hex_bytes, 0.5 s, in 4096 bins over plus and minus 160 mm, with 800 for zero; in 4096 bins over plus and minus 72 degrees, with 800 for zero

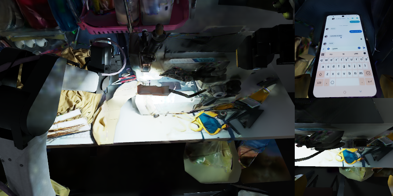R 256 253 243, -3 88 48, 100 0 7, 94. L -165 532 487, -15 51 85, 99 0 17, 82. Camera 649, 2 87 50, 100 -3 0

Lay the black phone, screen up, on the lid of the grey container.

8008008008008008000008118077FD7FE8007FE15E
